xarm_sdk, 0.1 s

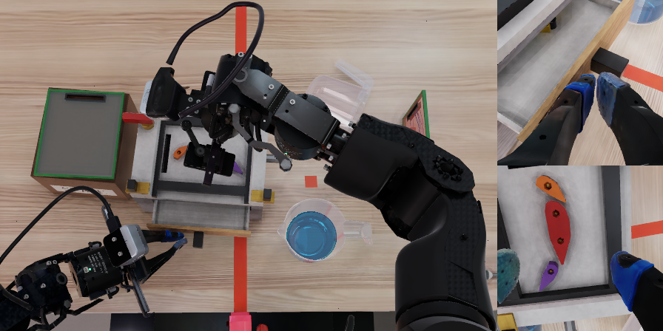R 311 41 161, 9 24 -97, 98 -20 4, 59. L 183 83 83, 39 -85 -35, -91 -42 1, 3. Camera 44 -13 896, 29 0 -96, -1 -100 0
right.set_servo_cartesian([311.3, 40.6, 160.6, 177.6, -14.8, 78.9])
right.set_gripper_position(530)
left.set_servo_cartesian([182.8, 83.1, 82.7, 178.1, -69.8, -63.5])
left.set_gripper_position(29)

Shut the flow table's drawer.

right.set_servo_cartesian([311.3, 40.8, 160.7, 177.6, -14.8, 78.9])
right.set_gripper_position(535)
left.set_servo_cartesian([202.7, 82.0, 85.6, 180.1, -70.3, -64.7])
left.set_gripper_position(28)
